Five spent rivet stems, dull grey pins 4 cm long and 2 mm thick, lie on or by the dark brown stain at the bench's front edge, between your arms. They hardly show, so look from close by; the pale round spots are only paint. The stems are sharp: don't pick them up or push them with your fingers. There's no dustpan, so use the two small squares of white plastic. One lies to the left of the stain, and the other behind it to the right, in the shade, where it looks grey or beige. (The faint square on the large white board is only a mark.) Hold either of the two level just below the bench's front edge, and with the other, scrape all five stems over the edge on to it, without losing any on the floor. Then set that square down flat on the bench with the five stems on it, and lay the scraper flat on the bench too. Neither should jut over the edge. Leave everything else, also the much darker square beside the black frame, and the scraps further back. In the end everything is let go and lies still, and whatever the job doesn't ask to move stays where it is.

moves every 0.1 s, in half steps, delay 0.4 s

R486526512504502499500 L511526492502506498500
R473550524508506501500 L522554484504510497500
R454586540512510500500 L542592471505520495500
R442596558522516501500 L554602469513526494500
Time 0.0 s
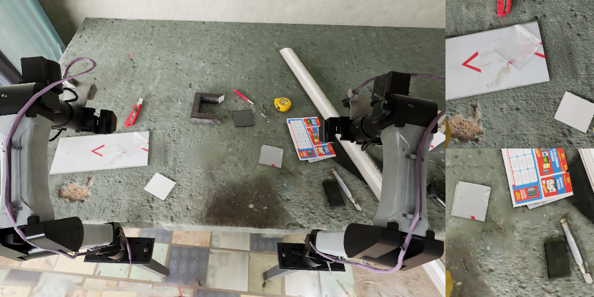C558 R585638348499590544600502497094 L409634355501587549600502495095

R439600574530520499500 L563606474519530493500
R443598586536524500500 L562606482521532493500
R444592594540528500500 L563606488523532490500
R444588598543528501500 L561606488523532490500
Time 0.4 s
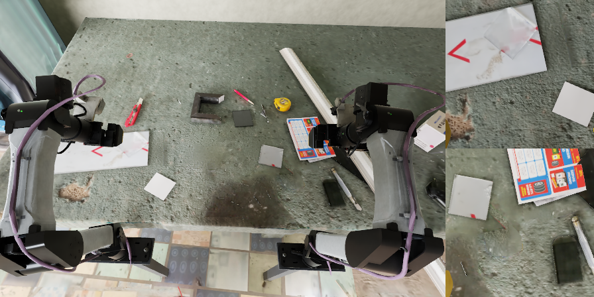C558 R578653350499591542600502497094 L414650348505589545599499489095

R443590600543528501500 L563606488523532490500
R441596600541528504500 L565604488525532490500
R446584593539526504500 L560592493523530490500
R451568587539526504500 L554578498522526488500
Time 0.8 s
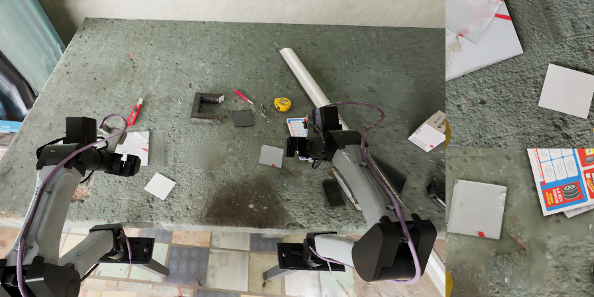C558 R567674358503587550600501491094 L423673341516588546597496475095

R465538574537522504500 L542548508521520491500
R473520561533518505500 L534530511521516491500
R485504545527514504500 L525510514517510493500
R489500532521512503500 L520504513515508494500
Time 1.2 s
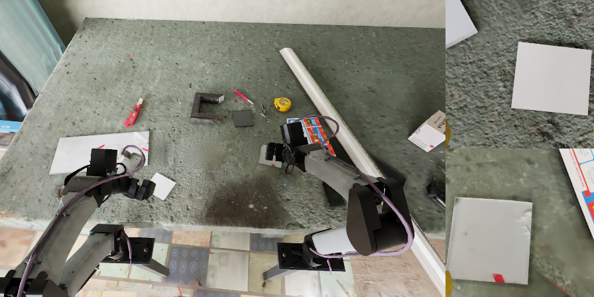C558 R558695368509582557599501483094 L431693335526585546592494460095

R493498519512508502500 L514496510511506494500
R498500510508506501500 L509494509507504495500
R501500504504504499500 L509492505505504495500
L509494503503504495500
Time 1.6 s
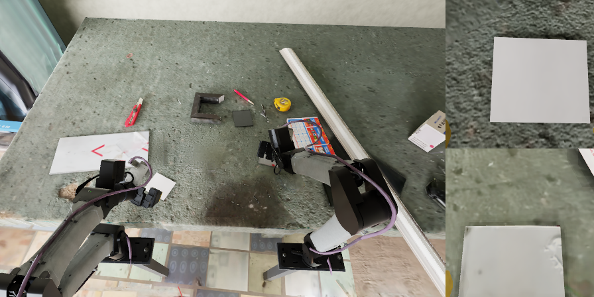C558 R554698375511575565597505478094 L435699335530582549589494455095

L509494503
L506496501
R500504500 L506496501
R500504500 L504498501
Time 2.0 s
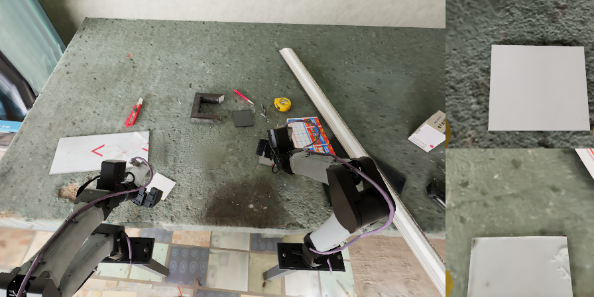C558 R554698376511574567597506477094 L435698336531581550589494454095

hold
hold
hold
hold
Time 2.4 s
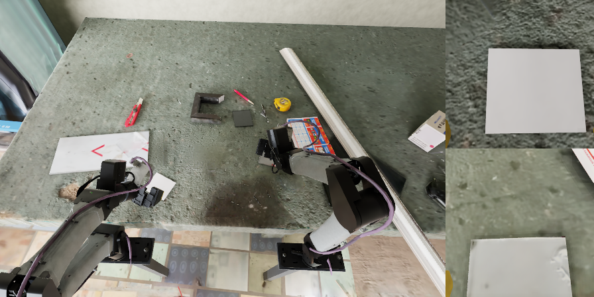C558 R554698376513573567597506476094 L436698336533580550588493453095

R499508504 L502508498
R499514508 L504516497
R500524512 L505528495
R501528518502502500500 L505534495
R503526520 L504532499
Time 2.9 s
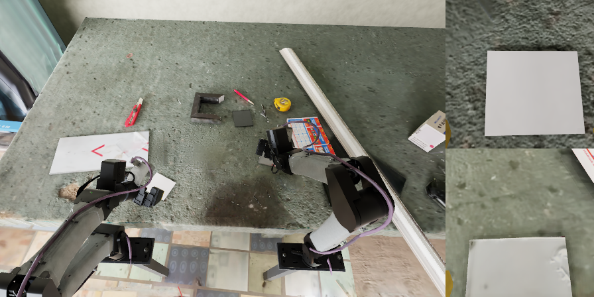C558 R554698376513573567597506475094 L437698336534579551588493452095

R505522521 L501526504
R505512519 L499518508502496502500
R505506517 L497514509
R504502514 L497510509
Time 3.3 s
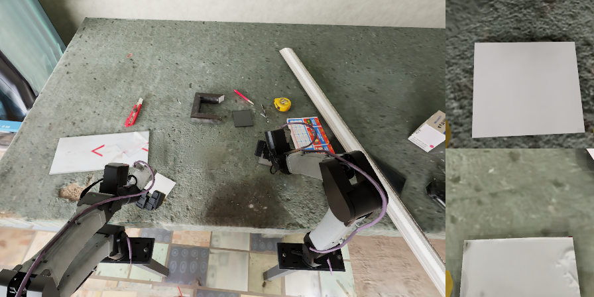C558 R554704377513574566597504475094 L438703334535579550586493450095

R504500512 L497508507
R505498509 L497504505
R505496507 L494504503500494502500
R505498505 L494504503500494502500
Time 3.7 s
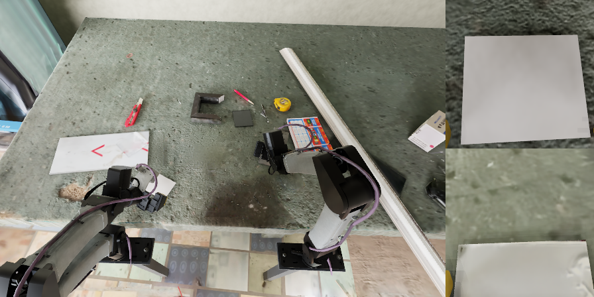C558 R553707379513573567597505475094 L439705334535579550586493450095

R507498505 L494504501498494502500
R507498505 L494502501
R505498505 L496502501
R505498503
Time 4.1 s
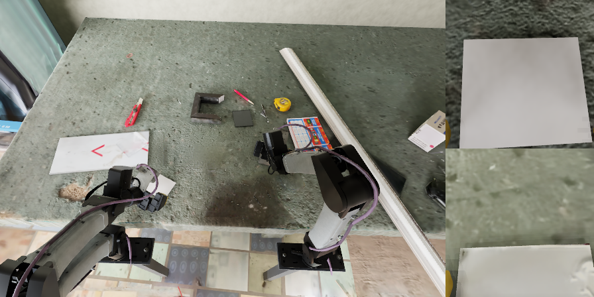C558 R553707379513573567597506475094 L439706335535579551586494450095

hold
hold
R498498502
R496498503
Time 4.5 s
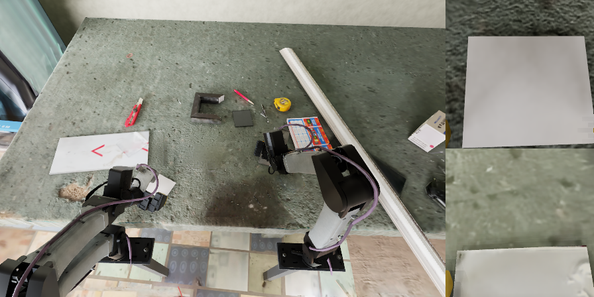C558 R554707380514573567597506475094 L438706335534579551587494452095

R498498502
R498498502
R496498503
R496498503
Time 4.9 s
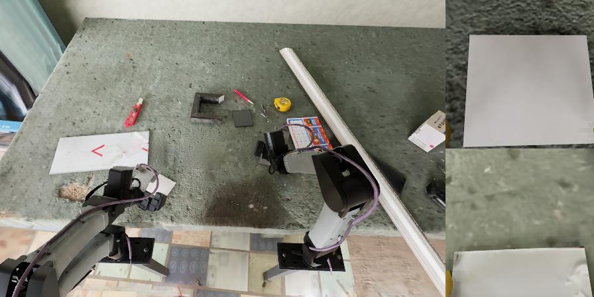C558 R554707380514573567597505475094 L438706335533579551588494452095

R496498503
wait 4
R498500500 L504500497
R496500501 L507502495
R494500503 L511502492
R492502503498502500500 L509506491
R494502501498502498500 L503508493500496502500
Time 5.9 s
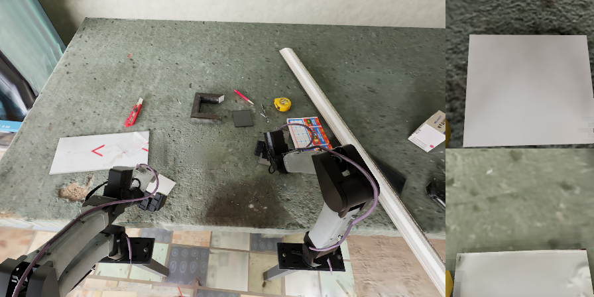C558 R554706380513573568597505475094 L438706335533579551588494452095

R498504498497504496500 L499506496503496506500
R497506494497504492500 L499506496503496506500
R497508492495504491500 L499506496503496508500
R497508492495502491500 L498506498505494507500
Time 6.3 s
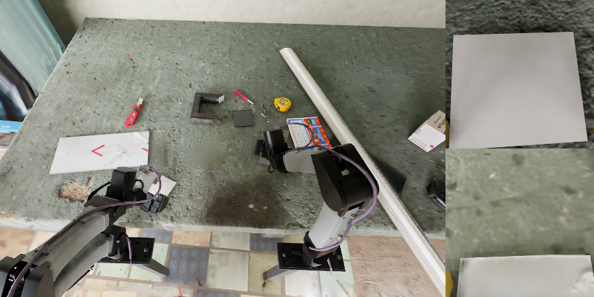C558 R553706382513572568597506475094 L441707333534580550586494450095

R497508492495502491500 L496506499505494507500
R500508490496504490500 L494504501503494506500
R500506490497502492500 L492504501502494502500
R500506490497502494500 L492502503
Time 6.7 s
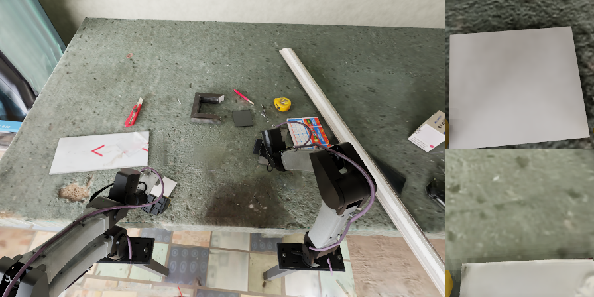C558 R552706382515572567597503475094 L442707333532580551586498449095

R503506491 L494502503
R503506491 L496504499
R503504491 L496504499
R503504493 L498504498
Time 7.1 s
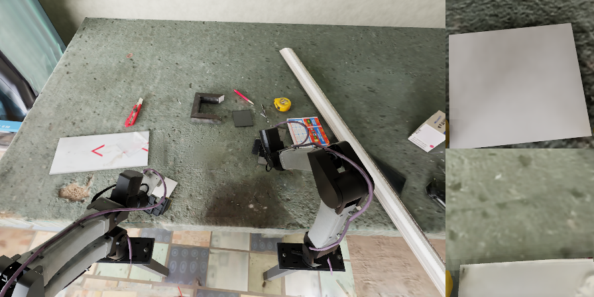C558 R552706382516572567597501475094 L442707333531580552586499450095

R503504495 L498502498
R503504495
R504502497
hold
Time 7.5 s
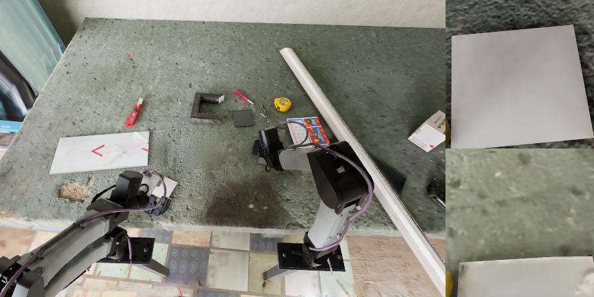C558 R552707382518572567597499475094 L442707333531579553587500451095

hold
hold
R500502500 L500502498
R500504500 L500504498
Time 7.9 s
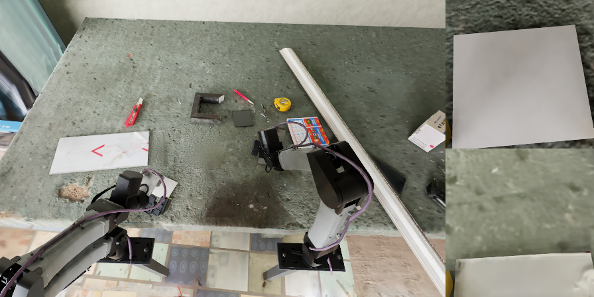C558 R552707381518573566597499474094 L442707333530579553587500451095

R500504500 L500504498
R500504500 L500504498
R500504500500500500481 L500504500500500500481
R500504500500500500481 L500504500500500500481
R500504500500500500486 L500502500500500500486
R500504500500500500486 L500502500498500500486
R500504500500500500486 L500502498498500500486
R500478498 L500476498
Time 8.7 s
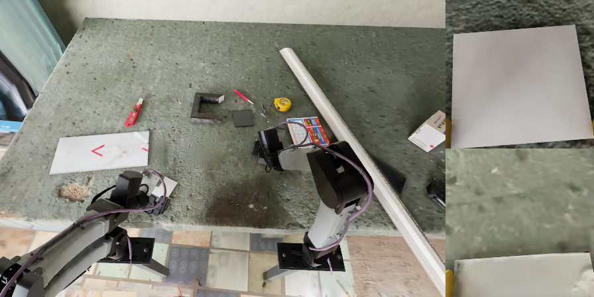C558 R552707381518573566597499474090 L441707333530579554587500451091

R497450496 L500450498
R483434480483510511490 L514428484498496500490
R466416463471518521490 L530412473502494500490
R448406451462526530490 L561436440502486500490
R441416430451530538490 L574470414498474500490
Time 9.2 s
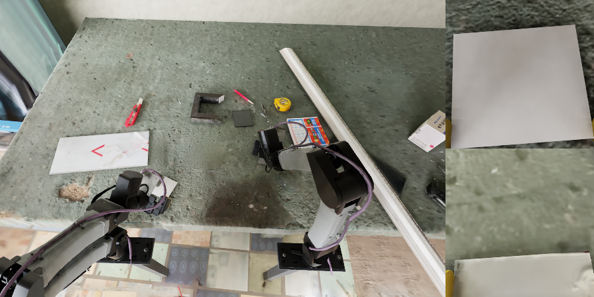C558 R552707381519573565596499474090 L441707332530580552587500451091

R445436409441532538490 L574494401498458502490
R449448397435534538490 L564494417504440499490
R451454390431536537490 L571480434513428492490
R449460391427536538490 L587472436519428481490
